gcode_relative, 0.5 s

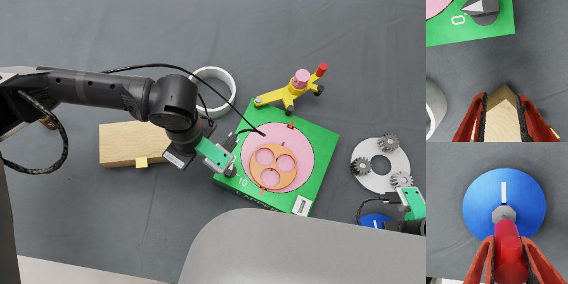R 235 -280 85, 1 0 -100, 16 -99 0, 22. L 356 138 114, 0 -9 -100, -88 47 -4, 24. Camera 160 73 787, 31 4 -95, 13 -99 0

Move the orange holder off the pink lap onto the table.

T1 G91 G1 X0.0 Y0.0 Z0.0 A0.0 B0.1 C-0.1 S10.3
T2 G91 G1 X-1.6 Y-128.8 Z2.1 A-2.7 B3.5 C42.3 S23.0
